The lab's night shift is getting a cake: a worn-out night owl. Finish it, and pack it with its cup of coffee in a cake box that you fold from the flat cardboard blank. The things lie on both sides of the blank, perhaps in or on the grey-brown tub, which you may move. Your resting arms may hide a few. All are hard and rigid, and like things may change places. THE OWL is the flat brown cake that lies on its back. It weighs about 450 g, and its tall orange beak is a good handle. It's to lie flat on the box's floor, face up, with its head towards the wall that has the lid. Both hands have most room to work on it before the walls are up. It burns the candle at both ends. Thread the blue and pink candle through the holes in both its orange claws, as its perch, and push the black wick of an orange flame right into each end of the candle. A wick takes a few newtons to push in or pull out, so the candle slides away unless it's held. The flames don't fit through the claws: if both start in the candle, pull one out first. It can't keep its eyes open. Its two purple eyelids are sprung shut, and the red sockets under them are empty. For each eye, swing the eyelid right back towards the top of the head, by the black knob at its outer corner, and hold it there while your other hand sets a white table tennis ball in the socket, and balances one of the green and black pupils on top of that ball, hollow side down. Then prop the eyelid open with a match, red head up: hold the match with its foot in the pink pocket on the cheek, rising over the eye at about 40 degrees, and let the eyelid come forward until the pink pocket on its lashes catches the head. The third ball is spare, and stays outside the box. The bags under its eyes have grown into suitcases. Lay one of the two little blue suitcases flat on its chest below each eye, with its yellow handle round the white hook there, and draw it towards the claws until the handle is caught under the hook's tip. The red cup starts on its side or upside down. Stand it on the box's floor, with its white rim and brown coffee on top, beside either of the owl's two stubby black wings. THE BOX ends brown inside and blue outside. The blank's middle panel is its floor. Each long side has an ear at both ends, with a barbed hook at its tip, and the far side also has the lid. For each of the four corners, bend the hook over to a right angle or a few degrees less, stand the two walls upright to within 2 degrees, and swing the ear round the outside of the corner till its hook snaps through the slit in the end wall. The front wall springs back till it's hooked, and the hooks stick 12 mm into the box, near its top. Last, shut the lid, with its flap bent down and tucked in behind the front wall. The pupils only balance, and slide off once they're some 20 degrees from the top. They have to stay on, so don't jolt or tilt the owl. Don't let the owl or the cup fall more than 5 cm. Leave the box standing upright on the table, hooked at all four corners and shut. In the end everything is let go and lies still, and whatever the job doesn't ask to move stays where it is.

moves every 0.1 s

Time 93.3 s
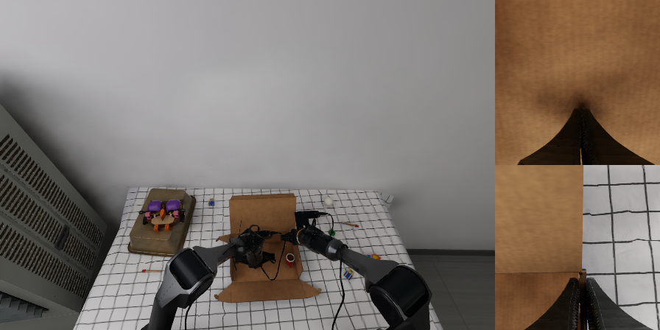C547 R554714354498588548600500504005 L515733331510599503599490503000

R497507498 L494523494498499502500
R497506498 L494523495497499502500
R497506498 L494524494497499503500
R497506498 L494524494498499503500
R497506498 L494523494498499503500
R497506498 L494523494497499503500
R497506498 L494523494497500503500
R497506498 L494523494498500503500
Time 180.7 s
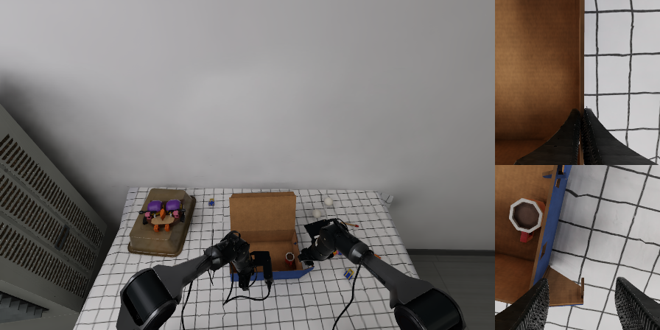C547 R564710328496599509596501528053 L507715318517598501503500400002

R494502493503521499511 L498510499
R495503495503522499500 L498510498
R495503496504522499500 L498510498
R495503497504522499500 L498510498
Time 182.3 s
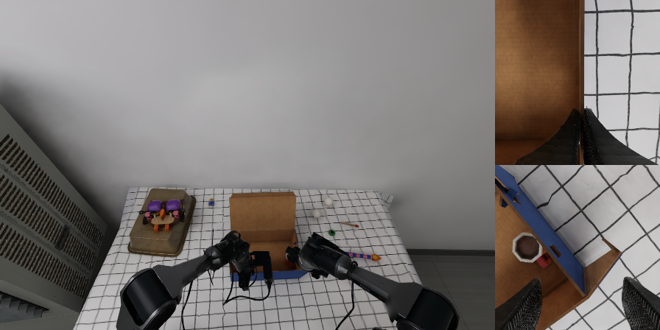C547 R557709323511597520582502443060 L507715318517598501503500400002

R503521501 L498510498
R503521500 L498510499
R502519502500497498491 L498510499
R501516504500494498491 L498510498
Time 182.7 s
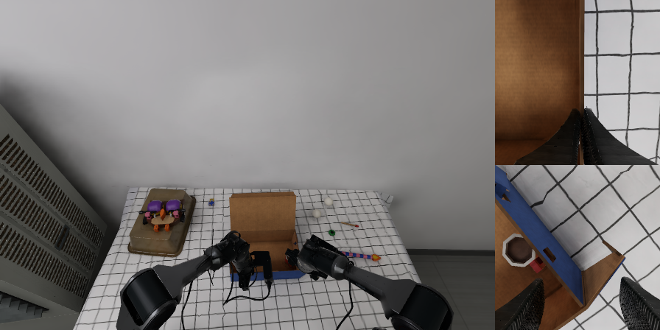C547 R557714323512597520582501443054 L507715318517598501503500400002

R500512505500489498489 L498510498
R500509506500487498493 L498510498
R501507505500485498500 L498510499
R500506505500484499500 L498510499
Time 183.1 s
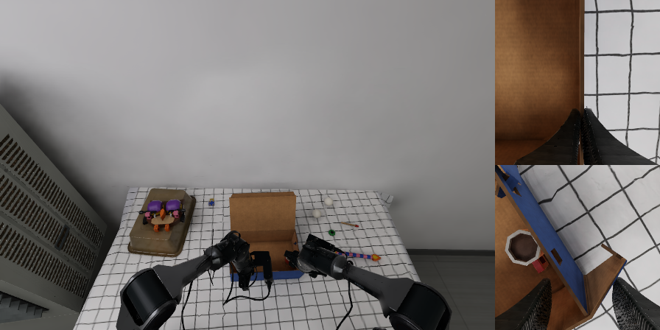C547 R556715324510597521589500454045 L507715318517598501503500400002

R500506504500484499493 L498510498
R500505503501484500493 L498510498
R499504502501484500491 L498510498
R498503502501484501494 L498510499
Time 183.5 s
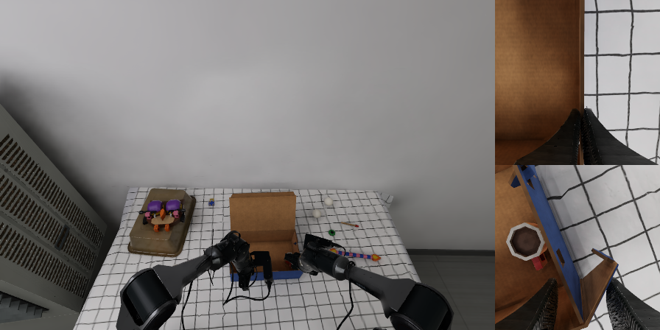C547 R557716324508597522595499470035 L507715318517598501503500400002

R497502503501485501491 L498510499
R496502503501485501493 L498510498
R496502503501485501500 L498510498
R495502503501484501500 L498510499
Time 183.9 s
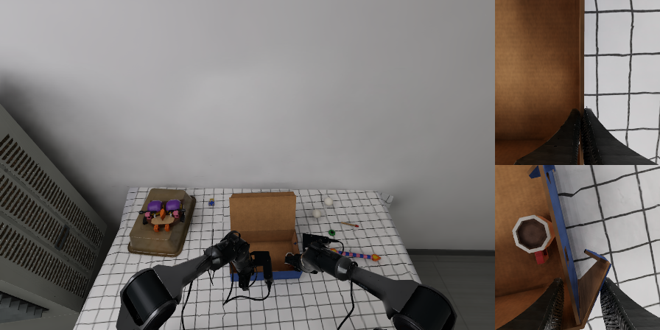C547 R557716325505597522599498486027 L507715318517598501503500400002

R495502503501485502493 L498510499
R495502503502487502493 L498510499
R492501503502489502500 L498510499
R489501502501491502500 L498510498
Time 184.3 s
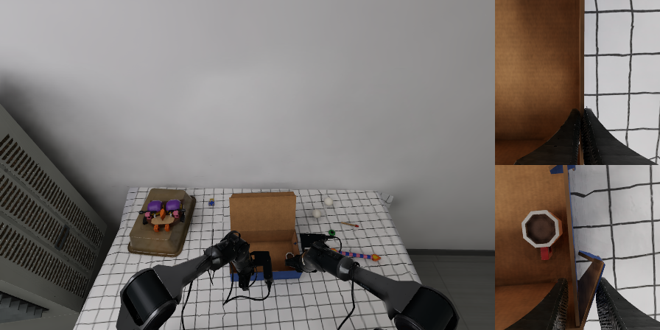C547 R556716325502597523600498499021 L507715318517598501503500400002

R490501502501494502500 L498510498
R492501502501496502500 L498510499
R493501503501498502500 L498510499
R493501503502499502479 L498510498
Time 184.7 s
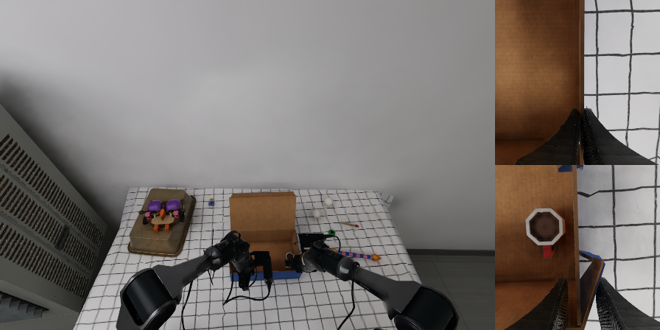C547 R556716325501597523600498502014 L507715318518598501503500400002

R493501503502499502479 L498510498
R494501503501499502492 L498510498
R495501503501499502495 L498510498
R495501503501499502495 L498510498
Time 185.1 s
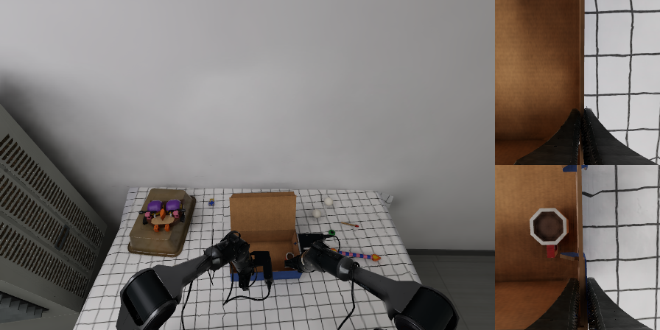C547 R555716325501597523600499503005 L507715318518598501503500400002

R495501503501499501495 L498510498
R495501503 L498510498
R495501503 L498510498
R498501503 L498510498
R501501503501500502495 L498510498
R501501503 L498510498
R501501502 L498510498
R501501502 L498510498
